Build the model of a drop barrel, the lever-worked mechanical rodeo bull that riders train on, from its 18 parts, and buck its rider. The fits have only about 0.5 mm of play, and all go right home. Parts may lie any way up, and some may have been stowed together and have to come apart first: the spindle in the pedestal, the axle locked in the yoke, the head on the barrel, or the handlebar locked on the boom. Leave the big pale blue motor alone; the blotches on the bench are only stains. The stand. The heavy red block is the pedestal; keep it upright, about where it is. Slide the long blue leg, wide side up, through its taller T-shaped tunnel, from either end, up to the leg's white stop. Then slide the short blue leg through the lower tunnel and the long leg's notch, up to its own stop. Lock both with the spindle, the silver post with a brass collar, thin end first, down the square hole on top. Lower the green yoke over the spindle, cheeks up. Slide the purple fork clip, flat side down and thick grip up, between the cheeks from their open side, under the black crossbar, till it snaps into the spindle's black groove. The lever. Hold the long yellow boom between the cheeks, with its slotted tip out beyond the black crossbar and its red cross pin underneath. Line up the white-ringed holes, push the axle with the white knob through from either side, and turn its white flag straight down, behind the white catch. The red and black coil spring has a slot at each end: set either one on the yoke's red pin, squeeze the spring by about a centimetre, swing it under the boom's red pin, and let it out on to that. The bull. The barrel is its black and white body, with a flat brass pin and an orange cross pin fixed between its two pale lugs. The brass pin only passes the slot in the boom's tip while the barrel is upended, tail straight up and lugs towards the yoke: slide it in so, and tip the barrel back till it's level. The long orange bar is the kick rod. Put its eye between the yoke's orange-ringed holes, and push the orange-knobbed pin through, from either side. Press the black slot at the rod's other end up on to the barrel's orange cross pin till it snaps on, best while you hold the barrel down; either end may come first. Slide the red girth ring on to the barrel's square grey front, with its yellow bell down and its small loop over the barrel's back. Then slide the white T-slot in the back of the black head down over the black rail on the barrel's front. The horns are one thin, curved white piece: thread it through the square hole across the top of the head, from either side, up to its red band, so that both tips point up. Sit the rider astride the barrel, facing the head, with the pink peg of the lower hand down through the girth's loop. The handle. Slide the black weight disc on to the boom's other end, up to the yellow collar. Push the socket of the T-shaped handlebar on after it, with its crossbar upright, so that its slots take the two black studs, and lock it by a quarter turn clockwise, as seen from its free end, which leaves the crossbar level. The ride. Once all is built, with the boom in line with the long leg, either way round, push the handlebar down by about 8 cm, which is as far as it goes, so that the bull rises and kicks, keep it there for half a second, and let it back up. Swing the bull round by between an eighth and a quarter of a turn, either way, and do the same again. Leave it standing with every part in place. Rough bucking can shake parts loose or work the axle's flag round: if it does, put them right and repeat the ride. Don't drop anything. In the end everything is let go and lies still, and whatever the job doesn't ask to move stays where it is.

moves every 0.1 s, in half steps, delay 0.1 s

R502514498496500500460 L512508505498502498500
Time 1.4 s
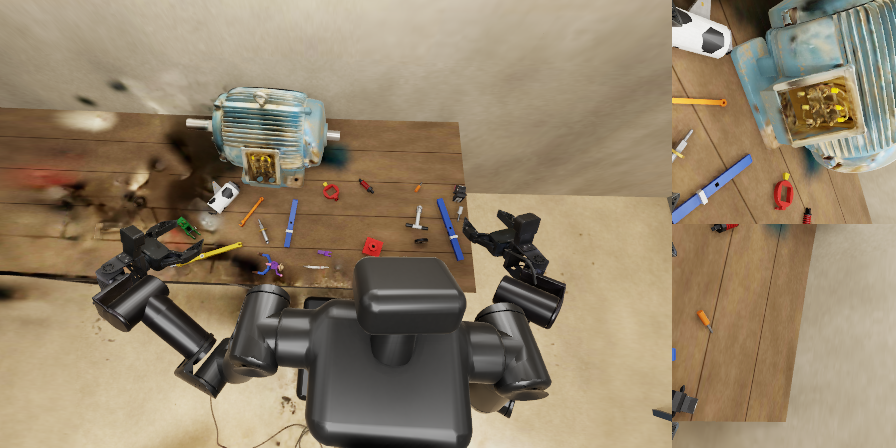C573 R616718329483557580598498522103e600709208 L395721313544559568584500446104e434703220

R504528494492500498460 L522516507494506496500
R513566487480500495460 L551538514486512491500e481482483
R517596481470498495465e556484500 L575554519483518487500e473476481
R519614475464498494482e564480507 L595568514475524485500
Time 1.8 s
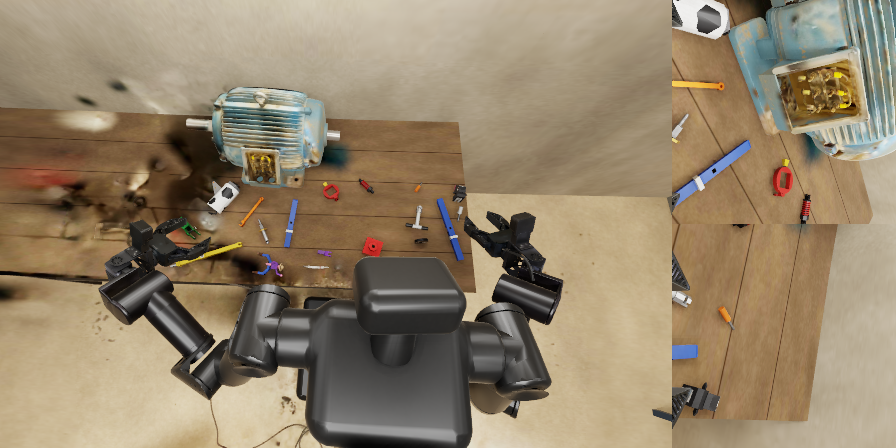C573 R618727328485565575598498522063e604708208 L402726316550560562581493442104e432702220

R523622469460498492491 L601572514473524485500
R521624467460498492500 L605568517475524485500e467482517
R521620467460498490500 L607566515475524483500e461478522
R522616465462500490500 L606568505471526485500
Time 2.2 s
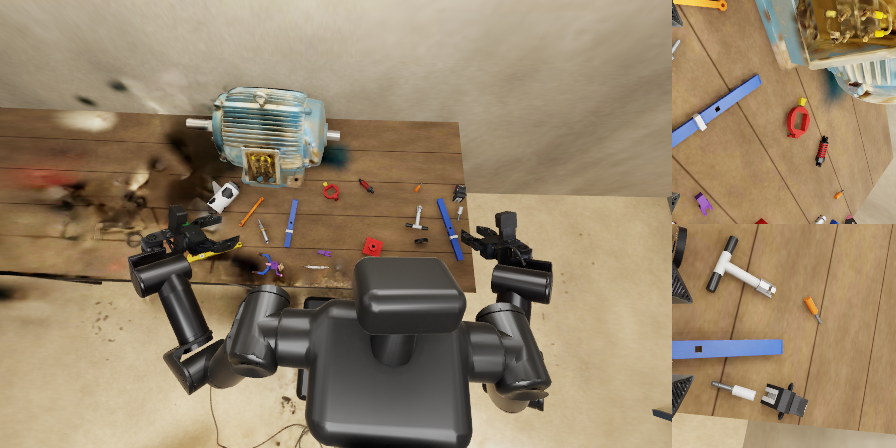C573 R623752321488584554597499523050e615705211 L423740320566562542569473432104e427699222

R520610465464500490500 L608566509473524485500
R515592467468498493500 L610558513477524485500
R511572474474498495500 L612556511477524487500e487500562
R511546484484500495500 L612556507477522487500e491502564
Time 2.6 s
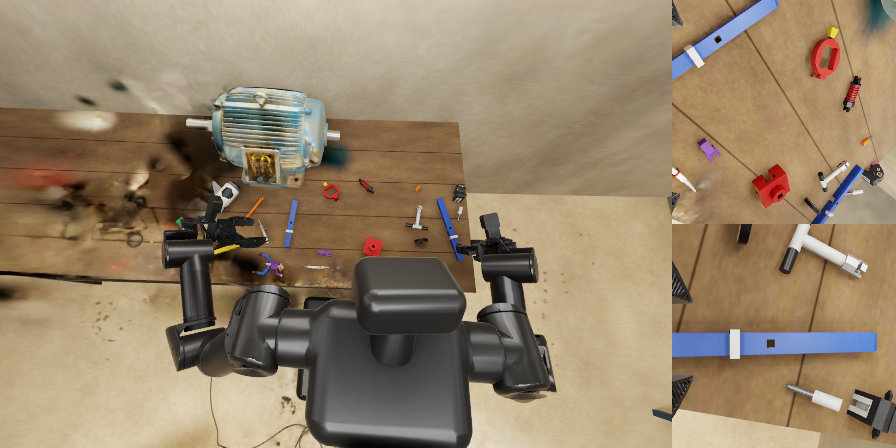C573 R627773314493595532597499523050e621704218 L445753321578560518553452430104e424699231

R506528490490500498500 L608556501476522489500
R504512494 L608550501478520489500
L608544503480520489500
L592536502484516491500
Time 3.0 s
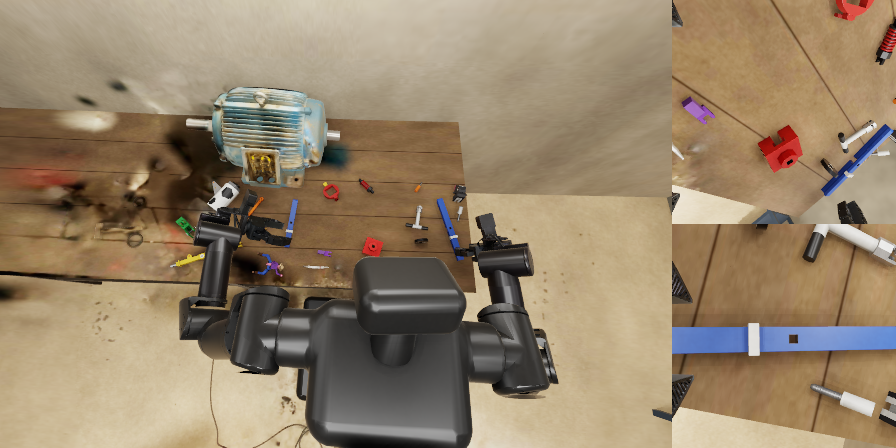C573 R628778312495596526597499523050e623704221 L467765320584554496538437432104e425701244

L576526503486512493500e518506551
L548516502490508496500e506498536
Re490506502 L526510501496506498500
Re490506502 L510504502
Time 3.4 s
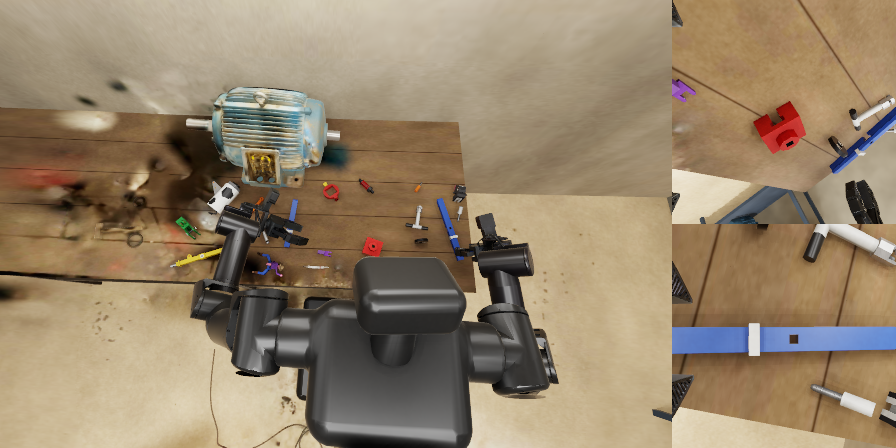C573 R629778312495596526597499523050e623704221 L480770320585550484530429436104e429703253

R494502502 L506502500
hold
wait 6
R498522508
R497544516
